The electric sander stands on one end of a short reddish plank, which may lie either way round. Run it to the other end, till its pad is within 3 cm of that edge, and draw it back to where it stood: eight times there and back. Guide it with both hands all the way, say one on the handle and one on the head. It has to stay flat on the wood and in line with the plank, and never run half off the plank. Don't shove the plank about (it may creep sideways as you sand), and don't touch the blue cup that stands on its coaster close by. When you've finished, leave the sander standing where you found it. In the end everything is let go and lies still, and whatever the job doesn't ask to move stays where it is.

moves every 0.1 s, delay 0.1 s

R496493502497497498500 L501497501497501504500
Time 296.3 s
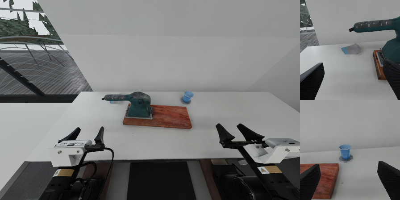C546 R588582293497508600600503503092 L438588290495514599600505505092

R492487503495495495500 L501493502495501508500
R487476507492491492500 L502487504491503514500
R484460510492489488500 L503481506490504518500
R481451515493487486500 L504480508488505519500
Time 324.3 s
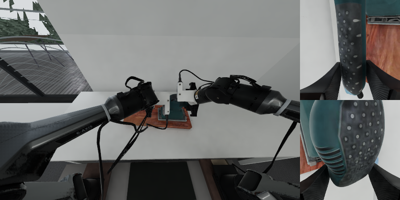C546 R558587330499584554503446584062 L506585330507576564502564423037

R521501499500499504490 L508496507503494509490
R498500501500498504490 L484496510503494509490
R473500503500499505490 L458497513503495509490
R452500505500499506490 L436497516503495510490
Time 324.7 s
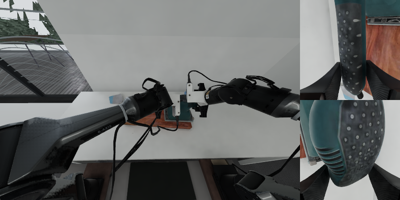C546 R565587329501584554502446584062 L513585329508576564503564423037

R440500506500499506490 L424497516503495511490
R432502508500498508490 L416496516503494513490
R445503505500499508490 L429496514502493514490
R459503503500499507490 L444497512502494513490
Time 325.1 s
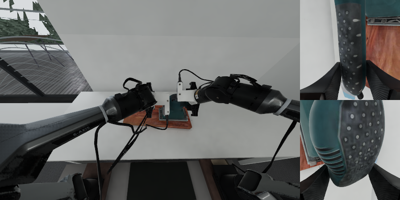C546 R552587331500584554502446584062 L500585331509576565503565424037

R457502502500499506490 L441497511502494512490
R447500503500499506490 L431497511502494511490
R437501504500499506490 L421497512502494512490
R446501502500499506490 L430497511501494512490
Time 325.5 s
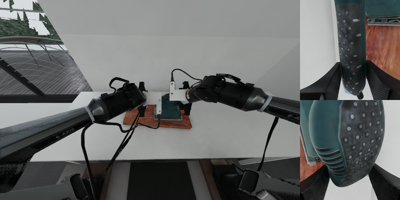C546 R542587332501584554502446584062 L490585332509575565503565424037

R447501500499499506490 L432498509501494512490
R446500500499499505490 L431499508500495511490
R442499500499499504490 L426499508500495510490
R451500498499499505490 L435499507500495510490
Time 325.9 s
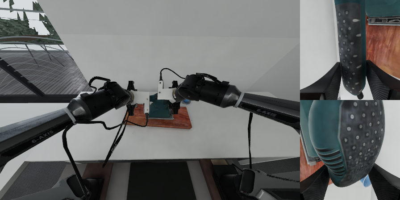C546 R529587334500584554503446584062 L478585334507575566503566425037

R451500497499499504490 L436500505500495510490
R450499497499499504490 L435500505500496509490
R444498497499500504490 L429499505500497509490
R454499494499500504490 L440499504499497509490
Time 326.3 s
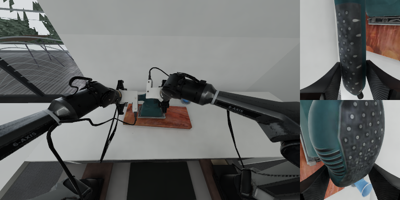C546 R516588336499584555502445584062 L464585335506575566503566425037

R456499493499500503490 L442500502499497508490
R456498493499499503490 L442500502499498507490
R478498491499499503490 L465499500499498507490
R503499490499499503490 L492499497499497507490
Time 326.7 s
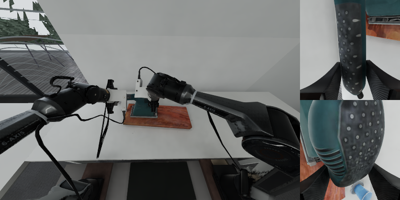C546 R506588336499584555503445584062 L454585336505575566503566425037

R523500488 L513499495499497506490
R536501487 L525500495498497505490
R541501487 L529500496498498505490
R530500490 L518499499499498505490
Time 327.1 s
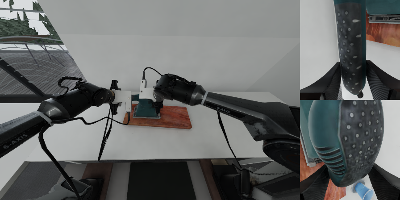C546 R517588334497584555504445584062 L465585334503575566502566425037

R529501492 L517499500499498505490
R530500492 L518498501500497506490
R536500492 L524498501500497507490
R527500493 L514497502500497507490
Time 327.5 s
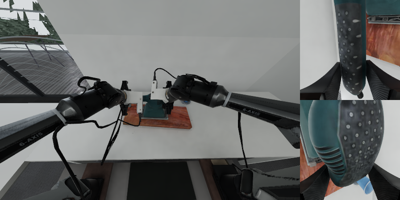C546 R529588333498584555504446584061 L477585333504576565503565424037

R526500493 L514497503501497507490
R528500493 L515497503501496507490
R534500493500498502490 L521496503501496508490
R524500494 L511497505501496508490
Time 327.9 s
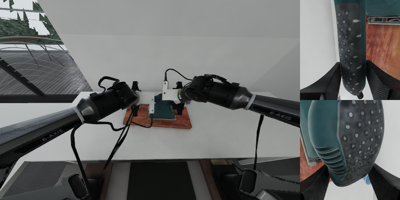C546 R542588332499584554504446584061 L490585331505576565503565424037

R522499495500498503490 L509496505502496509490
R524500496500497503490 L511496506502496509490
R529500496500497503490 L516495506502495509490
R520500497500498503490 L508496507503496509490
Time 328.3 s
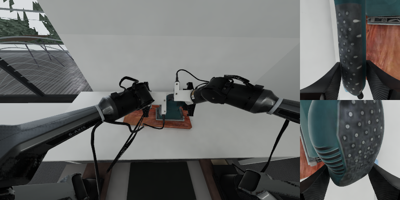C546 R555587330499584554505446584061 L503585330506577564502564423037

R519500497500497503490 L506496507503495509490
R519500498500497504490 L507495509503495510490
R497500500500497504490 L484496511503495510490
R471499503500497504490 L457496514504495510490
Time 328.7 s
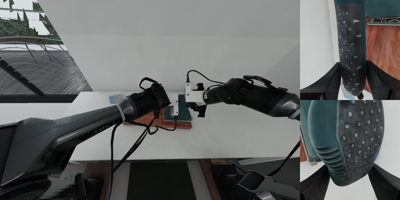C546 R565587329500585553504447585061 L513585329507577564503564423037

R450499504500498505490 L435496516504495511490
R439500506500498506490 L424496517503495512490
R431502507500498507490 L416495517503495514490
R445503504500498507490 L430496515503495514490
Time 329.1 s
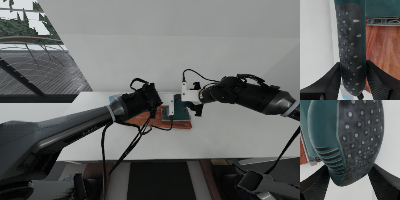C546 R555587331501584554504446584061 L503585330509576564504564423037

R459503502500498506490 L444496512503495513490
R458500502500497505490 L443496512503495512490
R447500503500497505490 L432497513502495512490
R436501504500497506490 L421497513502495513490
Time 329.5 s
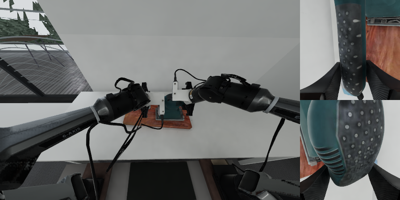C546 R547587332501584554503446584061 L495585331509576564505564424037

R445502501500498506490 L430496512502495513490
R500500500500500500490 L500500500500500500490
R500500500500500500490 L500500500500500500490
R497500498 L497499501
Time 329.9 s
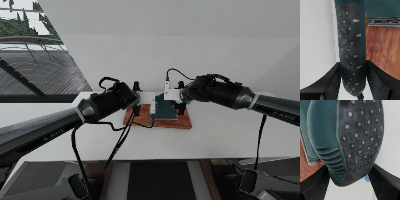C546 R543588332501584554504446584061 L491585331511575565504565424037

R491499499 L495500503501499503490
R490499499 L494500504501498503490
R490499499 L493499504501498503490
R489498497500497504490 L492498505501496507490
R488498496500496505490 L492497507502495511490
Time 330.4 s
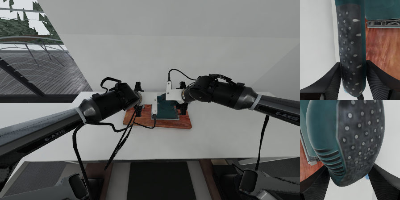C546 R543588333501584554504446584061 L491585331511575565504565424037

R488497495500496506490 L490496509502493514490
R486497494500496508490 L486494512503493517490
R483497494500496508490 L483495512503494516490
R481497495501496507490 L482495512503496513490
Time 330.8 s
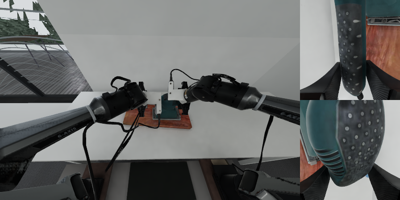C546 R546588332501584554504446584061 L494585331503577564504564423037

R480497495500496506490 L481495511503498511490
R480497495500496506490 L481495511503498510490
R480497495500496506490 L481495511503498510490
R482497495500496506490 L481495511503498510490
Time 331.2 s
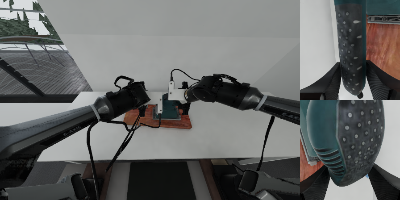C546 R545588332500584554504446584061 L493585331501577564504564423037

R483497496501496505490 L483495510504499509490
R485497497501496504490 L484495509504499507490
R488498498501497502490 L487495507503500505490
R493498499501497500490 L493496505502500503490
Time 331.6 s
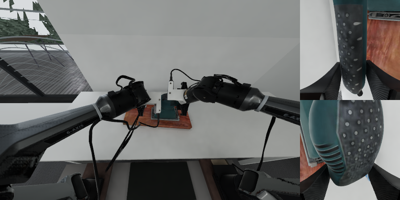C546 R542588331495584553507447585061 L490585332495576565500565424037

R497498501501497499490 L497496504
R499498502501497498490 L500496503
R500498502501497497490 L501496502
R501499502501497497490 L501496501
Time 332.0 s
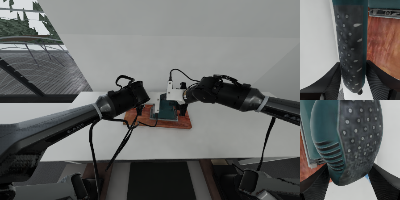C546 R541587331494584553508447585061 L489585333494576565499565424037

R501499502501497497490 L502496501
R501499501501498497490 L502497501
R501499501501498497490 L501497501
R501500501501498498490 L501497501
R502500500 L502497501
L502497501
L501497501
L501497501
L501497501
L502498500
L502498500
L502498501
L501498501
hold
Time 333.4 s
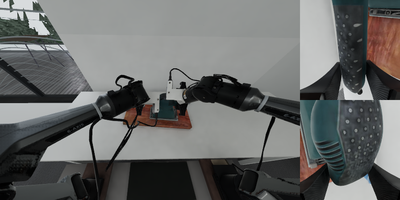C546 R541587331494584554508447584061 L489585333494576565499565424037

hold
hold
R499504501499499498490 L492499499501501499490
R499506502499499497490 L483499498
R484505503499499497490 L470500498500501498490
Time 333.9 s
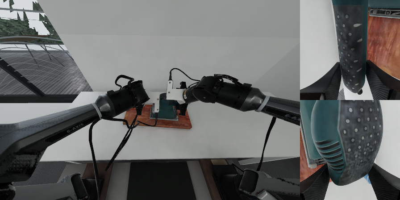C546 R540587331493583555507446584061 L488585334495575566500566425037

R472506503498500496490 L459499499
R474507503498502496490 L461499499499501500490
R473508502497503495490 L460501499
R473508502496503494490 L460502499499501498490
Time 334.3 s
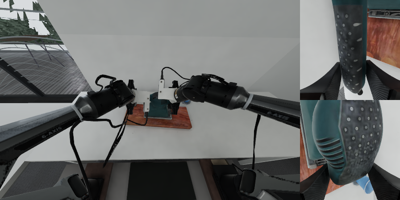C546 R528586333490583556505445583061 L476584334496575566500566425037

R480508502496504493490 L467502498
R479508502497504494490 L466502499
R478508502497505494490 L465501500
R484507502497505494490 L471501500
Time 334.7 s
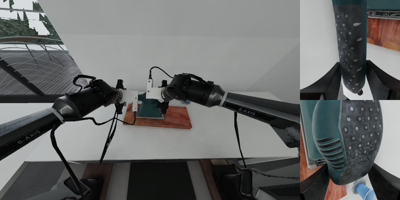C546 R514586334490583555504445584061 L462585335497576565501565424037

R482507502497505494490 L470501500
R481506502497505493490 L468501501500502497490
R487505502497505493490 L475501501500502497490
R494505501498505493490 L483501501501503497490
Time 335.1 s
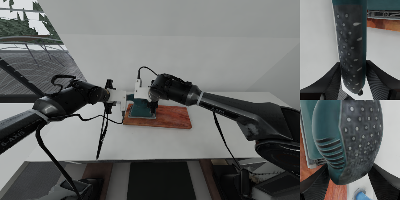C546 R501587334489583554503446584061 L449585335496577564501564423037

R502504501498506493490 L490501501501502497490
R523503500498506493490 L512500500502502496490
R541503499498506493490 L531500499502502497490
R556503498498506493490 L547500498502502496490
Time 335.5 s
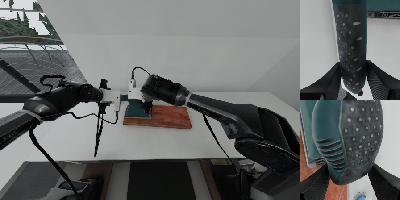C546 R500588334490583555503445584061 L448585335496577564501564423037

R564503497497505493490 L554500498501502496490
R565504497497505495490 L555500498501503496490
R553504498498506495490 L542500500501503497490
R551504497497506496490 L540500500501503498490
